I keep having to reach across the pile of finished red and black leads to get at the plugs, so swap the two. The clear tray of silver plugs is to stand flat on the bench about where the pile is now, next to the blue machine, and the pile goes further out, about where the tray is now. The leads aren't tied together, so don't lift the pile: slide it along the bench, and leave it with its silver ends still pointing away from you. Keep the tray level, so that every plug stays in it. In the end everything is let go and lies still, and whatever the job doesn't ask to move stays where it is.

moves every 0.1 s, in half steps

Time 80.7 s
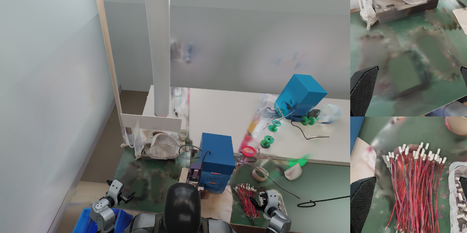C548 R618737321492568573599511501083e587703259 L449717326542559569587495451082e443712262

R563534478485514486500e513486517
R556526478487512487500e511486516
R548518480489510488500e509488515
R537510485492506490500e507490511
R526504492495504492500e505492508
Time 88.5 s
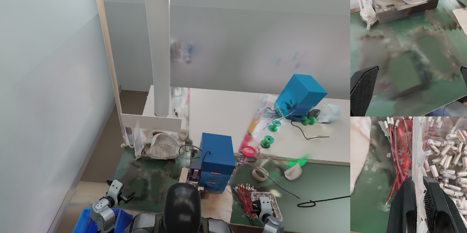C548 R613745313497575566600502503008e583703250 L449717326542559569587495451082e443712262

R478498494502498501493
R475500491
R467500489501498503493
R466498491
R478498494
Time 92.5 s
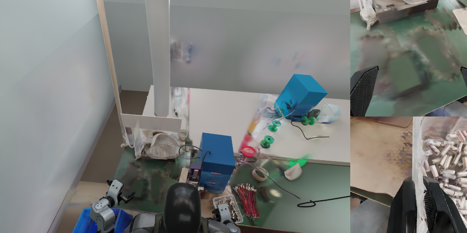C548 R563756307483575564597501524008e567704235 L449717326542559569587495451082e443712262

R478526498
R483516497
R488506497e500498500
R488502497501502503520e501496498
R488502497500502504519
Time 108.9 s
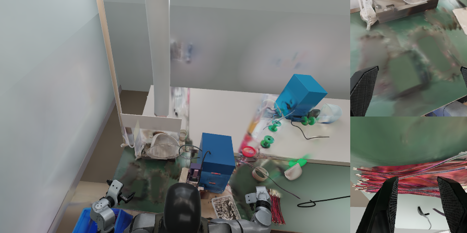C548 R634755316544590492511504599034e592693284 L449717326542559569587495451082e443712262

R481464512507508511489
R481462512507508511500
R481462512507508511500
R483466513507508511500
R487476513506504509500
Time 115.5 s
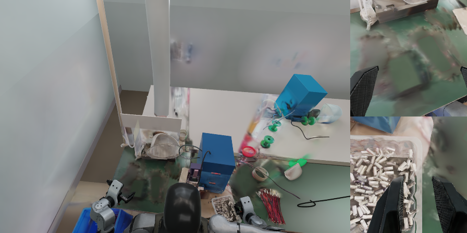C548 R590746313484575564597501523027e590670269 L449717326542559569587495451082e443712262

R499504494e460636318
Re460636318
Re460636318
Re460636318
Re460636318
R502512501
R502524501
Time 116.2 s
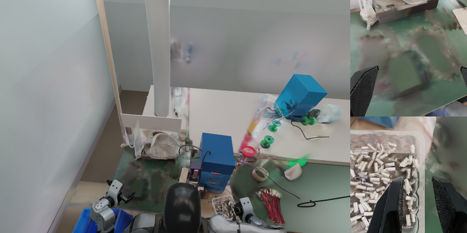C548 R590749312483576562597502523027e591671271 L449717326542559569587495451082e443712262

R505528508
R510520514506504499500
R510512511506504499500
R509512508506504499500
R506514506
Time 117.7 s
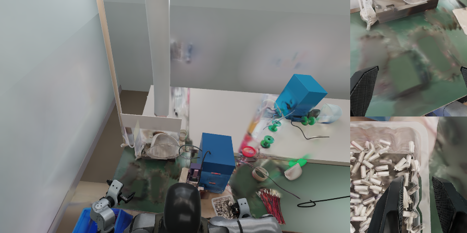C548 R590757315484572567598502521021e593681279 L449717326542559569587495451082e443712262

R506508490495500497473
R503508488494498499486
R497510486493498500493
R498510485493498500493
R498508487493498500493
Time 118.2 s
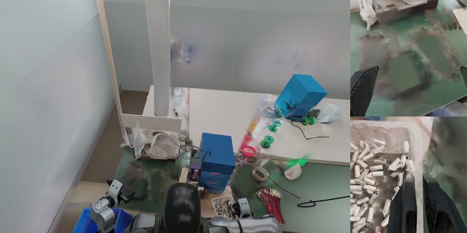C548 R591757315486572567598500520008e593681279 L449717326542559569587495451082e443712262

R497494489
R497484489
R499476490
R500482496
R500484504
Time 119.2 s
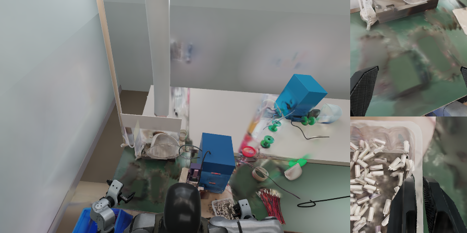C548 R591756311485577562598502521008e593677277 L449717326542559569587495451082e443712262

R501492510
R501494506
R502496504
R502498504
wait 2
R510498499500502500493
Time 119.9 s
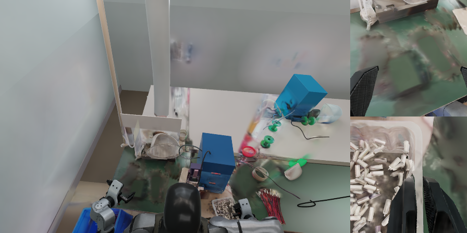C548 R591755313485576564598502521008e593677277 L449717326542559569587495451082e443712262

R523496498500506500493
R534496495500508500493
R542496493501510498493
R540496492501510498493
R539498494498510499493
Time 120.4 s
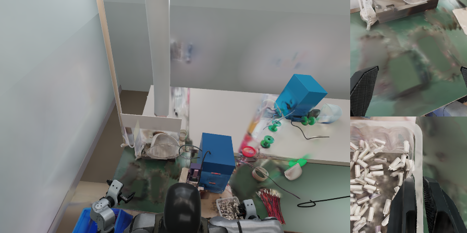C548 R597754312488575565599502516008e593677277 L449717326542559569587495451082e443712262

R536500492498508499493
R537502493498510499493
R540502496498512499493
R539500501498512499493
R542502500498512499493
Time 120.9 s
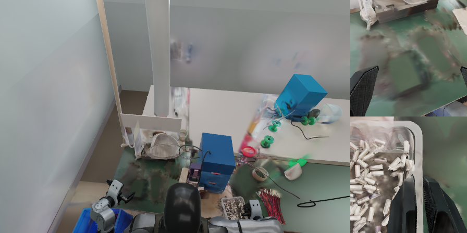C548 R604753312492575566600502510008e593678277 L449717326542559569587495451082e443712262

R539504501498512499493
R541502502498512499493
R542502500498512499493
R533502499498508499493
R530502505498510499493
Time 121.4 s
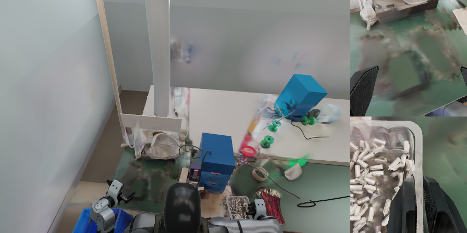C548 R611754312496575566600502503008e593680277 L449717326542559569587495451082e443712262

R533502511498510499493
R536500518501512498493
R538496526504512498493
R537494532506510499493
R538494530504510498493
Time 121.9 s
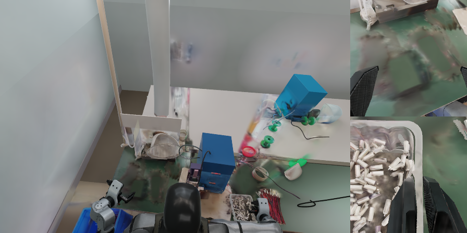C548 R616755314500576565600503496008e593682276 L449717326542559569587495451082e443712262

R540494527504512498493
R537496528501510498493
R533500530501508498493
R530500531501508498493
R531500526501508498493
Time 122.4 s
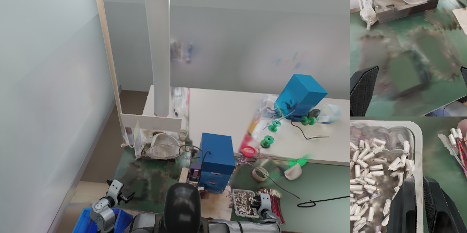C548 R621756320503576565600503492008e593686277 L449717326542559569587495451082e443712262

R532500524501508498493
R534500526501506498493
R528506522501506498493e496536502
R524516515499506497493e494542499
R517510511
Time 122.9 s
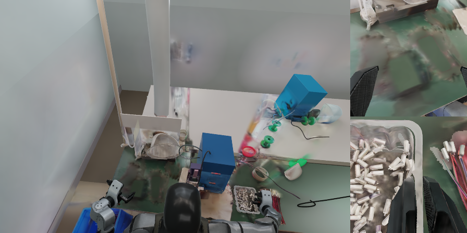C548 R625757325503575567600504492008e593692278 L449717326542559569587495451082e443712262

R513510506499506497493
R500500500500500500493
R500500500500500500493
hold
hold
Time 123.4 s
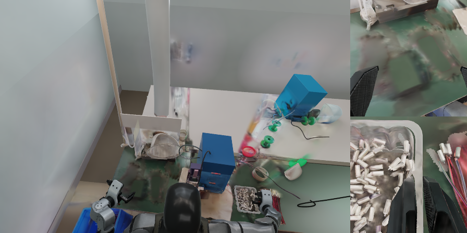C548 R625757325504575566600501492008e592692279 L449717326542559569587495451082e443712262

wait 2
R502504497
R502504497
R501504498499502502519
R501504498500502500519
R501504498500502500515
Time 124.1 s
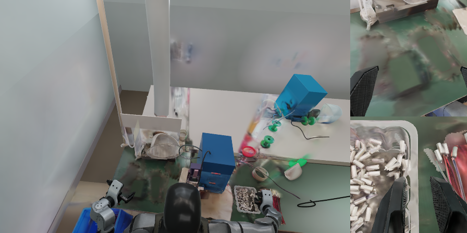C548 R626757325505575566600501491024e592692279 L449717326542559569587495451082e443712262

R496504500
R496504500
R496504500
R497504498
R497492498
R497480498
R498468499
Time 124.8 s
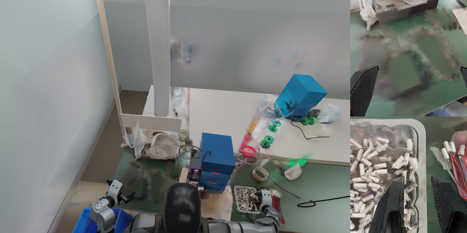C548 R624757325503575566600503492026e593691278 L449717326542559569587495451082e443712262

R509458501
R513458506
R511458505503504495540e502472482
R511456502503504495540e500468481
R508444510504502493540
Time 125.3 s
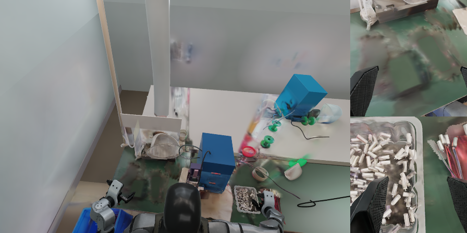C548 R624752321503577563599505490064e593684275 L449717326542559569587495451082e443712262

R505440519507502493524
R505448508505506496512
R504452505505506496500
R506450506505506496500
R506460509506504494500
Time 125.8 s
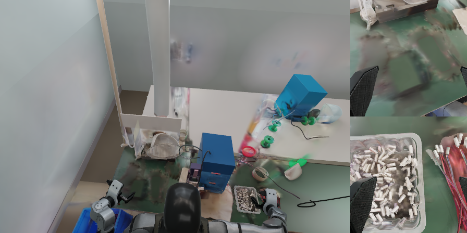C548 R623744321505577563599505487082e593676274 L449717326542559569587495451082e443712262

R508472510506502494500
R509484508503500495500
R514484508503500492500
R515484507503500492500
R515484507503500492500
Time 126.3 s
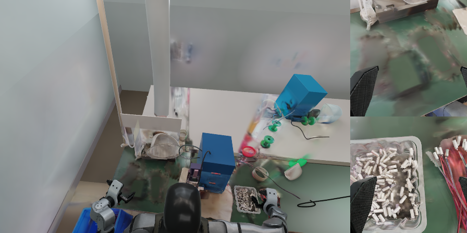C548 R623742321506577564599504486082e592675274 L449717326542559569587495451082e443712262

R510486506503500495500
R506490506
R504492505
R503496502
hold
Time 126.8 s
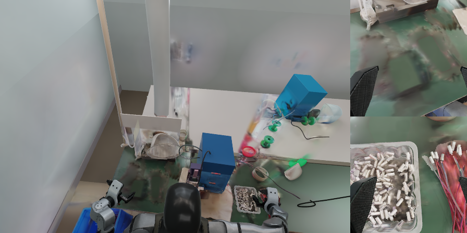C548 R624741322507576565599503486082e592674274 L449717326542559569587495451082e443712262

hold
hold
hold
hold
hold
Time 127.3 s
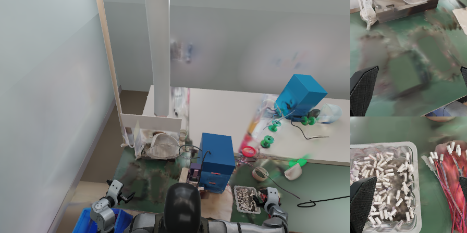C548 R624741322507576565599503486082e592674274 L449717326542559569587495451082e443712262

hold
hold
hold
hold
hold
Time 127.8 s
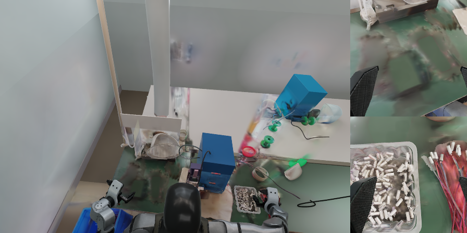C548 R624741322507576565599503486082e592674274 L449717326542559569587495451082e443712262

hold
hold
hold
hold
hold
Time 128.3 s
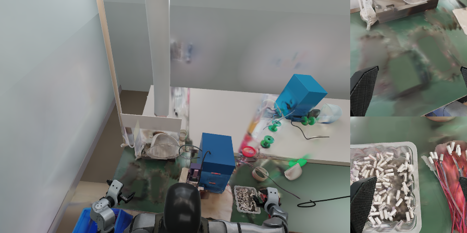C548 R624741322507576565599503486082e592674274 L449717326542559569587495451082e443712262

done
